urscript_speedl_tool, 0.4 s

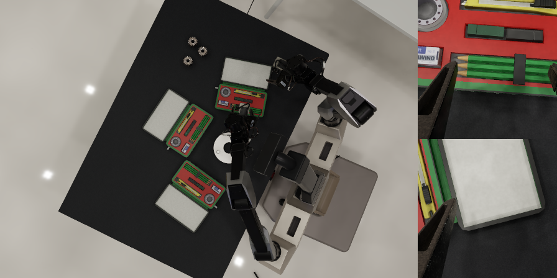R 275 1351 360, -60 74 30, 44 0 90, 79. L 149 1394 206, 10 66 74, 99 -1 -13, 68. Camera 1464, 0 100 6, 100 0 0

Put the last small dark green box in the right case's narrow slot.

speedl(in_tool([0.000, 0.000, 0.000, 0.00, 0.00, 0.00]), a=5) # right
rq_move(46) # right
speedl(in_tool([-0.046, 0.042, -0.170, 0.15, -0.27, -0.15]), a=5) # left
rq_move(45) # left
